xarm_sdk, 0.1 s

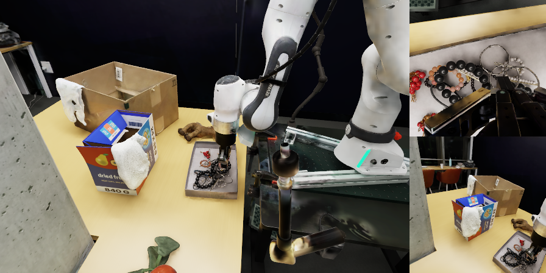R 468 80 84, -2 0 -100, 9 100 0, 2. Camera 404 752 683, 17 -80 -57, -98 -21 0
arm.set_servo_cartesian([468.3, 80.3, 83.6, -180.0, -1.1, 174.8])
arm.set_gripper_position(23)

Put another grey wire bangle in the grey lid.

arm.set_servo_cartesian([462.6, 99.4, 74.9, -180.1, -0.4, 174.0])
arm.set_gripper_position(0)
